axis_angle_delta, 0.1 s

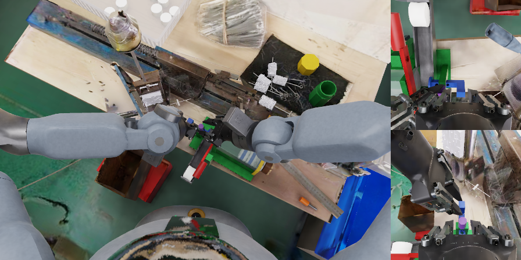R 385 -7 103, 28 55 -79, 89 -46 0, 31. L 398 29 98, 37 -20 -91, 46 89 0, 31. Camera 116 -6 1044, 27 2 -96, 7 -100 0

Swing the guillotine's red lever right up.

right position: -0.4 -0.7 1.0; rotation: -0.06 -0.74 0.67 0.1; gripper: 3.2
left position: -0.2 0.3 0.8; rotation: 0.00 -0.17 0.98 0.3; gripper: 3.2
